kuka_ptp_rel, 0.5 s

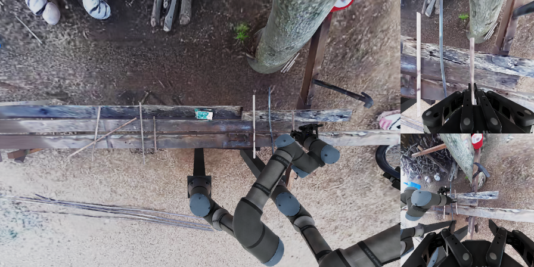R joints -138 -85 -87 -103 119 -53, 288 -575 400, 32 38 -87, 12 -93 -36, 88. L joints -136 -120 -89 -58 96 -56, 395 -305 87, 12 2 -99, 18 -98 0, 10. Camera 618 251 1147, -21 -1 -98, -1 -100 1

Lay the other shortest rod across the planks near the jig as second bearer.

R: GRIP(87.6)
L: PTP_REL {A1 0.10, A2 0.03, A3 -0.05, A4 0.03, A5 -0.01, A6 0.11}
L: GRIP(0.0)
